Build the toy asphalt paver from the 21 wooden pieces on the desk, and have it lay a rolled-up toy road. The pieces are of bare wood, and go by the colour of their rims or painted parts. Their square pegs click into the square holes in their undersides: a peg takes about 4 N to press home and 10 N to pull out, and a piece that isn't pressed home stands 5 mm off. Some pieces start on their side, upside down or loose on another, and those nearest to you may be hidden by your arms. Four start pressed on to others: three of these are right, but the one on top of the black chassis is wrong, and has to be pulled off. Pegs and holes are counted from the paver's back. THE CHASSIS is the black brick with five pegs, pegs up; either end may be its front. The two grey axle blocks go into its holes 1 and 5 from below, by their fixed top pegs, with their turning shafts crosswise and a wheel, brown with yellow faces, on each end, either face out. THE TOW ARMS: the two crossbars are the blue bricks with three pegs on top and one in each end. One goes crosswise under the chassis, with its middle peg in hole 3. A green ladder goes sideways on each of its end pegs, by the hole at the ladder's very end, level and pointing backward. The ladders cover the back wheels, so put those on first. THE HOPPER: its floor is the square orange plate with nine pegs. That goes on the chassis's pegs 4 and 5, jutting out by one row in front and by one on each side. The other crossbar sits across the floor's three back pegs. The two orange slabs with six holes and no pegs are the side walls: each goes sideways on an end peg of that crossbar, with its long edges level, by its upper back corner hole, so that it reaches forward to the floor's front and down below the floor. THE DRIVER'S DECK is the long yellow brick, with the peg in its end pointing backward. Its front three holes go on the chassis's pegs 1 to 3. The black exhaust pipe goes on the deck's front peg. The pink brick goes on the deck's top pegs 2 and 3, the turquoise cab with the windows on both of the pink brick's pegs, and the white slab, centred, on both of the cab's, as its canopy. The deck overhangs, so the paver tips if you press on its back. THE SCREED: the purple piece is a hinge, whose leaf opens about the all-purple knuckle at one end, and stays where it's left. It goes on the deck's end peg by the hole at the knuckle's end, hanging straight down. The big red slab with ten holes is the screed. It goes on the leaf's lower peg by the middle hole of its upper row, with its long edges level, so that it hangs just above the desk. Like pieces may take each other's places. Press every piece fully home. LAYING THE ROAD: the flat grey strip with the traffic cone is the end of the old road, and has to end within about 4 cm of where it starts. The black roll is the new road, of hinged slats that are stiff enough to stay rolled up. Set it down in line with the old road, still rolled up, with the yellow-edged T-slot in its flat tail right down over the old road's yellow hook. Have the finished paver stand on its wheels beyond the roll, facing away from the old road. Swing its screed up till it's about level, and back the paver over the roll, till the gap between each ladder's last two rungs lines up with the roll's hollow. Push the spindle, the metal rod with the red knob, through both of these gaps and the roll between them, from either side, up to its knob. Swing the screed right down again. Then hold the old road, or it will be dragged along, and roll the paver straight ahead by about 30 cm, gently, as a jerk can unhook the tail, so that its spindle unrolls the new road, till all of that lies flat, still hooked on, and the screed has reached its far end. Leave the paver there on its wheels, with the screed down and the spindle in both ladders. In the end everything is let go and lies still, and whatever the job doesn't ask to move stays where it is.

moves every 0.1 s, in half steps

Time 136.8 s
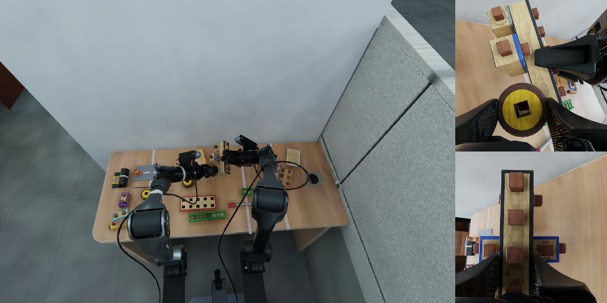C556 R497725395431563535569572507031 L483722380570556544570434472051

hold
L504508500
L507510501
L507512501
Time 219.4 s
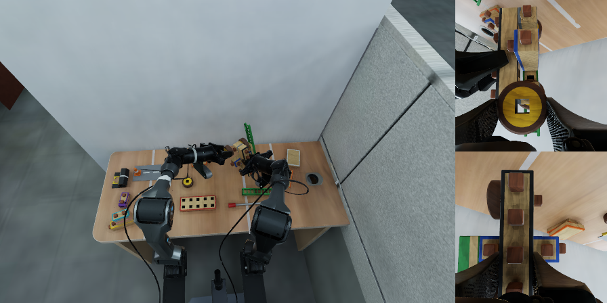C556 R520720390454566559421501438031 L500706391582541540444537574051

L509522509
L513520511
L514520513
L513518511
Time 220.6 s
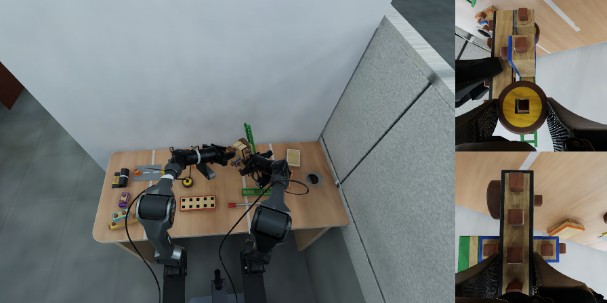C556 R520720390454566559421501438031 L502709392581541541444537574051

hold
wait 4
L504500503
L507500505
L510498506
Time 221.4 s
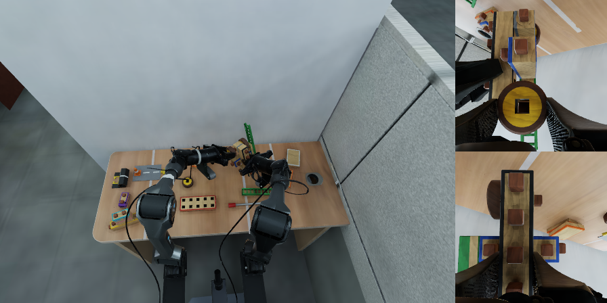C556 R520720390454566559421501438031 L503710392581542541444537574051

L509496509
L505492509
L502490508
L501490506
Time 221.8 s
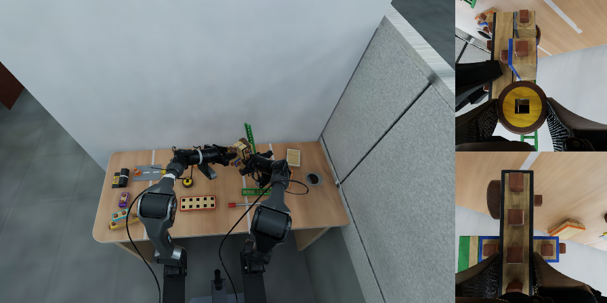C556 R521720390455566560421501439031 L504711393581542540444537574051

L501490506
L501490506
L501490506
L500492504
L499494503
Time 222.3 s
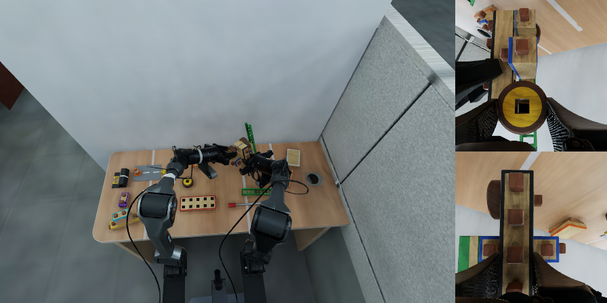C556 R521720390455566560420501439031 L504710393581542541444538574051

R496504497
R496504497
R498502496
hold
R499504498
R498502496
R499502498
R499502498
R497502499
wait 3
L492500493
L483502486
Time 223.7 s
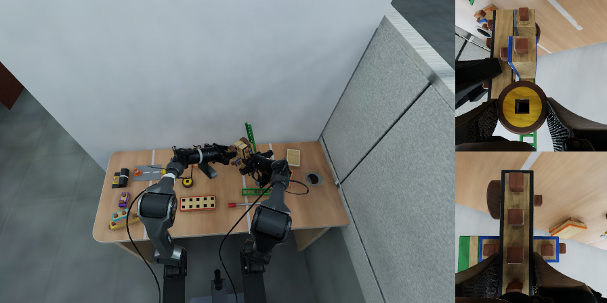C556 R521720390455566560421501439031 L504710393581541541444537574051

L476484490
L474472494499502503490
R504502503 L481476494
R505500504 L487476493
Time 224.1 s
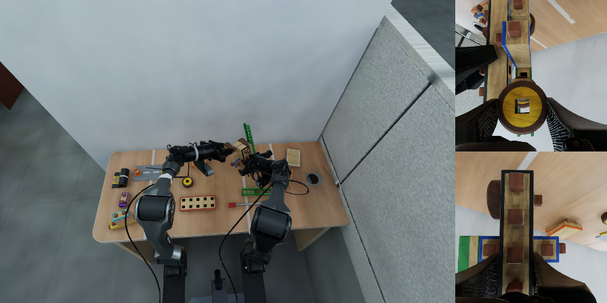C556 R520720390454566559422501437031 L500705394580541543442536573051

R506500503 L490480494
R506500503 L490480494
R505500504 L492482493
R505500504 L493488492
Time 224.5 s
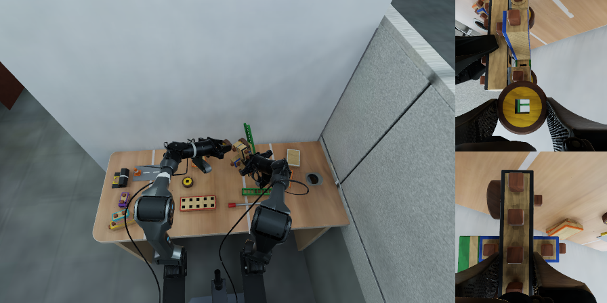C556 R520720390454566559422502437031 L498701395580542543442536573051

R504500503 L494490494
L494490494
L494490494
L495494491
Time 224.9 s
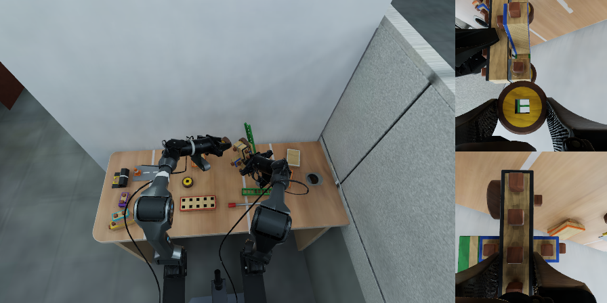C556 R521720390455566560421502438031 L497699396580541543442536573051

L497500490
L499504489
L499506489
L499506489
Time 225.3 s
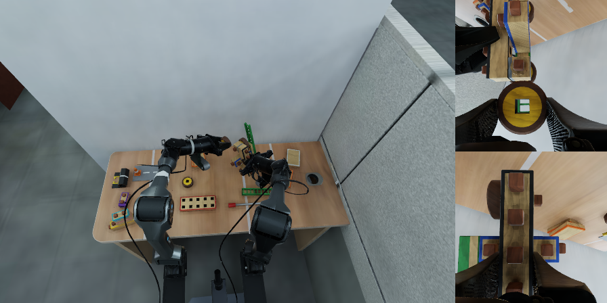C556 R521720390455566560421502438031 L497698396581541542443536573051

L499506489
L500504491
L501504493
L500504496
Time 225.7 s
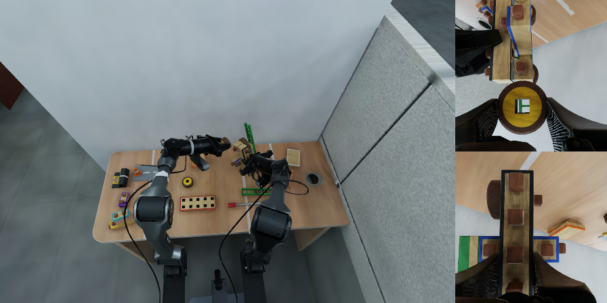C556 R521720390455566560421502438031 L497698395581542541444536574051

hold
hold
L500504500
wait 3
L506514494
L511526492
L515536490
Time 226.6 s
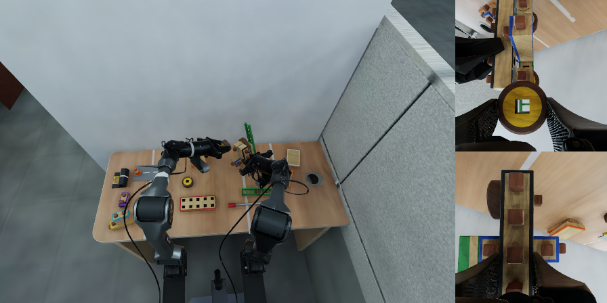C556 R521720390455566560421502438031 L497701393581543539444538574051

L518532495
L517528498
L513522500
L512518500
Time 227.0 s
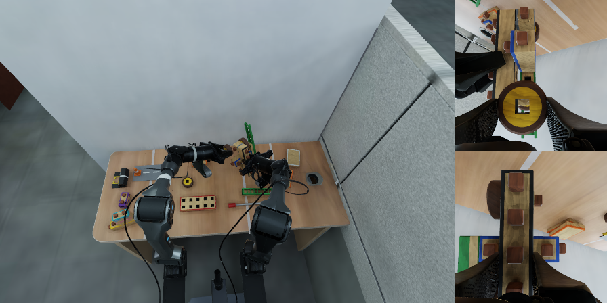C556 R521720390455566560421502438031 L499706392581543540444537574051

L510516501
L512514505
L514512508
L516512512
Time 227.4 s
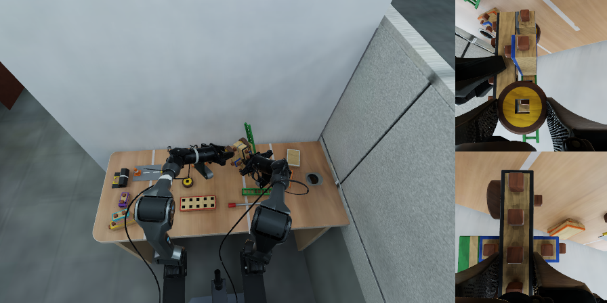C556 R521720390455566560421502438031 L501708391581542540444536575051

L515514510
L509512509
L507508508
L504508507
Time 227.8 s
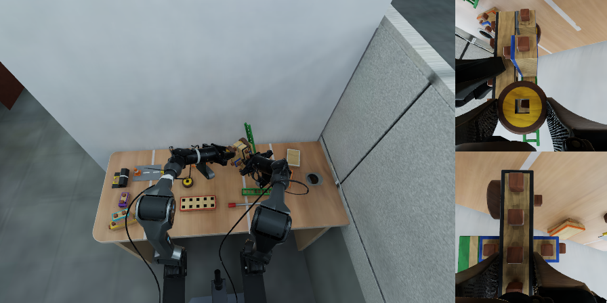C556 R521720390455566560421502438031 L502708392581542540444536575051

L504508507
L502506508
L502506508
L503506505
L502502504
